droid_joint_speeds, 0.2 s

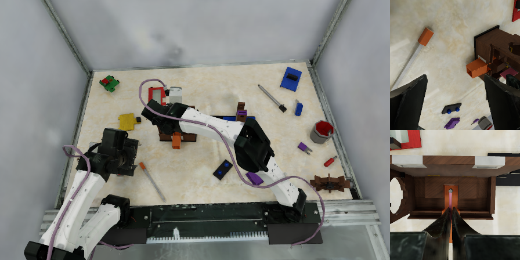R joints 61 131 119 -53 42 54, 345 106 123, 73 -5 -68, -7 -100 -1, 2. L joints -15 43 40 -56 -11 -91, 199 252 135, 54 5 -84, 83 -20 52, 75. Camera -194 7 963, 51 2 -86, -2 -100 -4

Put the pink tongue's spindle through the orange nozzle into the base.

[-0.01, -0.02, 0.00, 0.00, -0.02, -0.01, 1.00, 0.02, 0.00, -0.02, 0.03, 0.01, 0.02, 0.17]
